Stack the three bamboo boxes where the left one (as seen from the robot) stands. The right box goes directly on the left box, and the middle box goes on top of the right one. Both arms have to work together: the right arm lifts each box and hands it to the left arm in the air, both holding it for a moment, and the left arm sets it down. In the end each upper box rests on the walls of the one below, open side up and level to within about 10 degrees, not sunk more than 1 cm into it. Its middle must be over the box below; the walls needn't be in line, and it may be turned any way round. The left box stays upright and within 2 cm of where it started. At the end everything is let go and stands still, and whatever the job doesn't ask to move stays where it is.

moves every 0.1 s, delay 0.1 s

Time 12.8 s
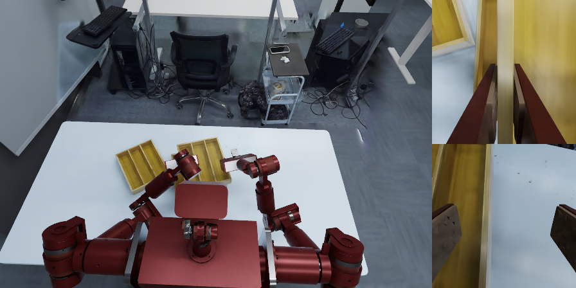C555 R526755403482576562596501527060e566760333 L469774399490594533596501527007e433752343

hold
hold
hold
L485506505499498499493e491504500
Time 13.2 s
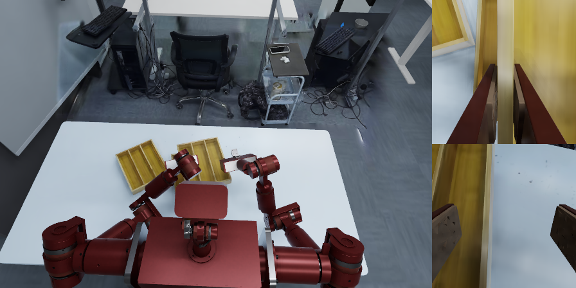C555 R526755403482576563596500527060e567760333 L469774399490594533596501527007e431753343

L445520516497494498493e467516499
L394533525497489497493e438526494
L355536522498485498494e419530485
L340528510501484501494e416525477
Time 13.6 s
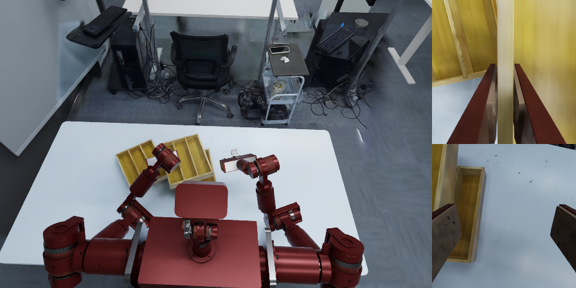C555 R526755403482576562596500527060e567760333 L430785409490595528592498540007e412760340

L356515497502485504494e428517474
L405505492502490504494e453508481
L462501495501497501494e481503491
L493500499
